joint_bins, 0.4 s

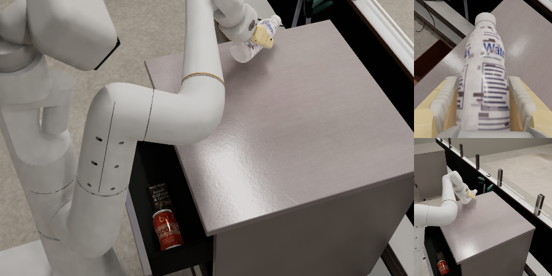R joints 20 16 48 72 -42 74 31, 631 181 73, 56 20 -80, 57 -80 19, 67. Camera 111 -797 1018, 22 58 -78, 93 -36 0

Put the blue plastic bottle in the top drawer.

119 121 135 136 138 122 120 86
